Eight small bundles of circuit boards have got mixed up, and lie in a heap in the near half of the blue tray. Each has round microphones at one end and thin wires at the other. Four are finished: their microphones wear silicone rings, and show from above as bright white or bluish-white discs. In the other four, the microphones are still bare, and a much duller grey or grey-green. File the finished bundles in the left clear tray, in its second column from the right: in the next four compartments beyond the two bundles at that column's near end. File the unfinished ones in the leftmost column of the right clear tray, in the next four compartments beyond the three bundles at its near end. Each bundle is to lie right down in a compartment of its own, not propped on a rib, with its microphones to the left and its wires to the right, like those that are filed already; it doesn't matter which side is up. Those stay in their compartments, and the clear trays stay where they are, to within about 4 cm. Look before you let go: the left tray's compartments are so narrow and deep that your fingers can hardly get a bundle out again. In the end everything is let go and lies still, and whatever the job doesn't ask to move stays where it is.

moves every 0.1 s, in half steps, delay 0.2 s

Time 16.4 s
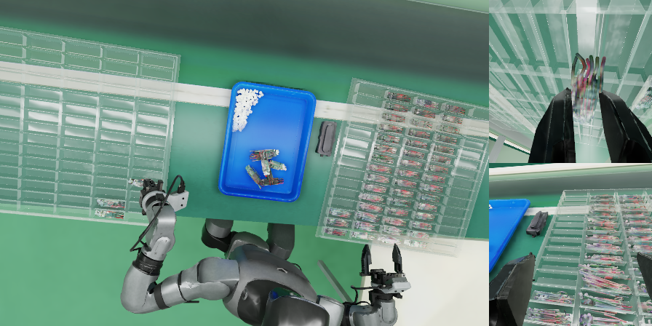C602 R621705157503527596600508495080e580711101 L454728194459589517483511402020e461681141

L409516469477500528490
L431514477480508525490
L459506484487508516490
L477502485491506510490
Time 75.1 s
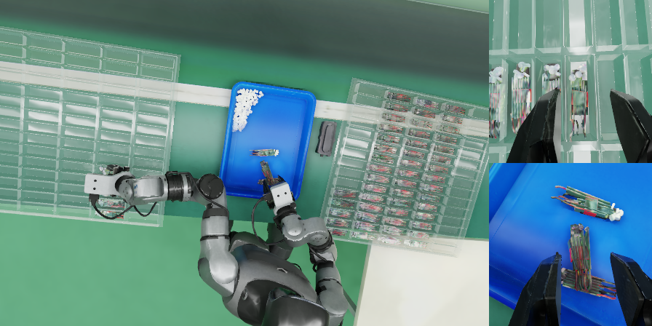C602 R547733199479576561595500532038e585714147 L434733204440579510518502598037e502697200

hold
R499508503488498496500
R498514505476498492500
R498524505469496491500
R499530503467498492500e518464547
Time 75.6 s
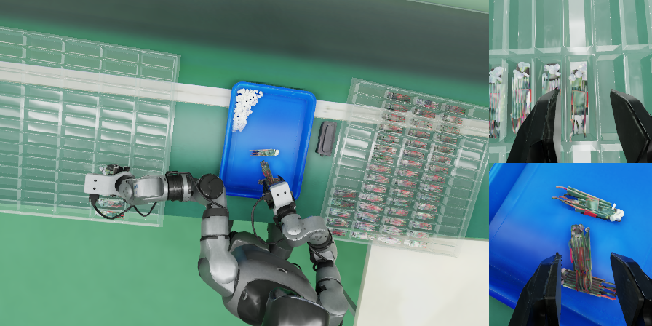C602 R547733199481579558594499533038e585712150 L434733204440579510518502598037e502697200

R499530503474500493500e522466539
R497530503477500496500
R499532503484502498500
R500528506489502498500
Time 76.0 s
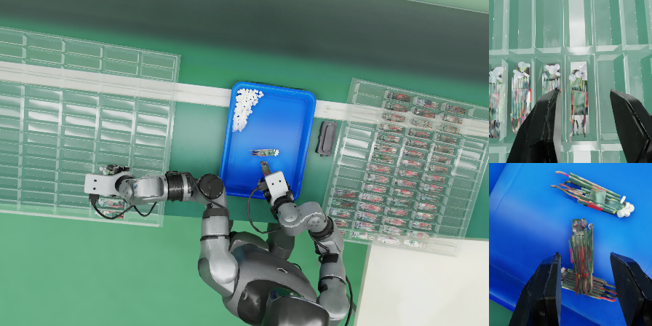C602 R547737200484588545594500535038e586708157 L434733204440579510518502598037e502697200

R501524508
R504522511
R504518511
R505516509
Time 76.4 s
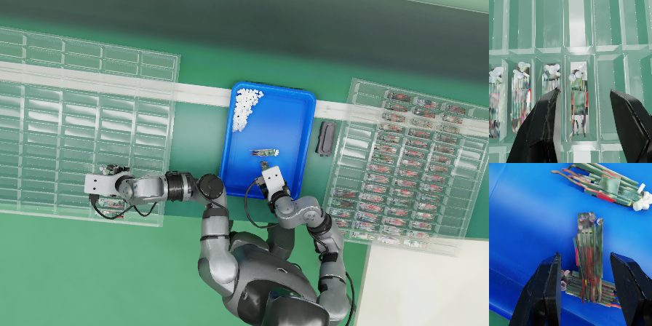C602 R546742200484591539594502535038e586707159 L434733204440579510518502598037e502697200

R505512507
R504508505
R504504505
R504502505
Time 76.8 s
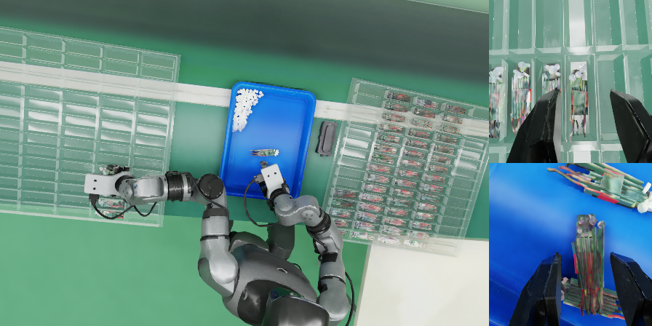C602 R546744201484591539594501535038e585707158 L434733204440579510518502598037e502697200

R504500505
R504500505
R504500505
R503500503
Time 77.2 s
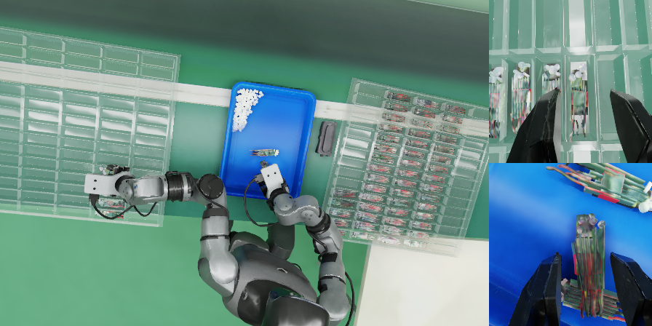C602 R546745201484591539594501535038e585708158 L434733204440579510518502598037e502697200

R501498504
hold
hold
R501500502500500500462
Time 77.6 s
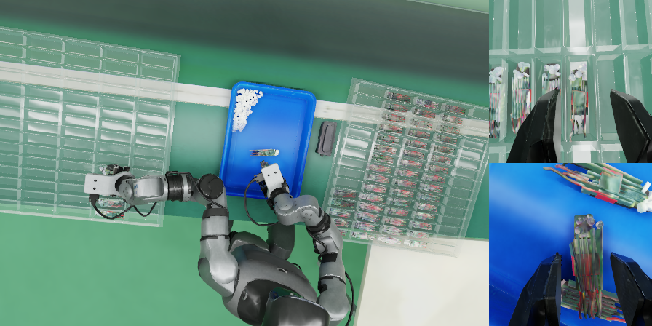C602 R546745201485591539594501535038e585707158 L434733204440579510518502598037e502697200

R501500502499500498462
R500500500500500500477
R500500500500500500480
R499500498500498500480
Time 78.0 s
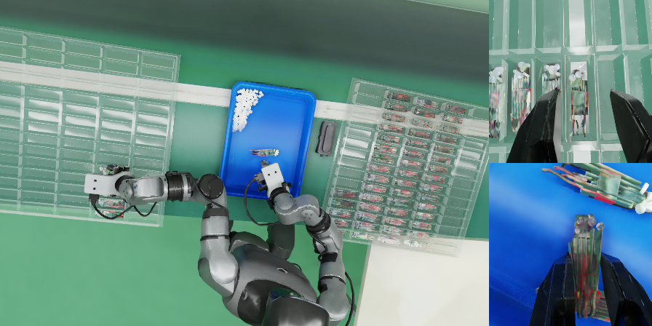C602 R546745201485591539594501534021e585707158 L434733204440579510518502598037e502697200

R502500499500500500480
R500486500507500502490
R500474500515500505490
R500452500525500510490
R499438503533500513490
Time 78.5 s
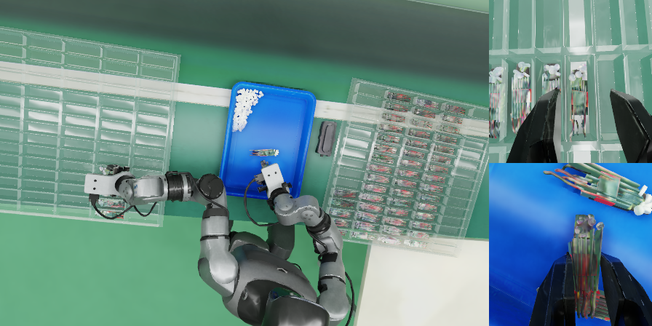C602 R546744201484590541594501535021e586708158 L434733204440579510518502598037e502697200

R497440503533500513490
R498448505528500511490
R500470506517502504490
R501486502507500502490
